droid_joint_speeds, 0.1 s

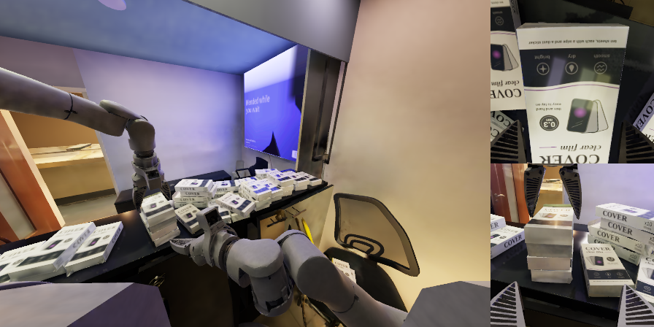R joints -70 -21 -56 -148 58 -60 -53, 140 216 114, 64 67 -37, 73 -69 0, 113. L joints -69 55 164 -99 -5 -19 -63, 282 429 135, 20 19 -96, -71 70 0, 108. Base. Camera -237 24 481, 95 1 -31, 0 -100 -1

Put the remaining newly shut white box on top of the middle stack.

[0.00, 0.00, 0.00, 0.00, 0.00, 0.00, 0.00, 0.05, 0.05, -0.31, -0.34, 0.02, -0.39, 0.14, -0.18, 0.09, 0.000, 0.000, 0.00]
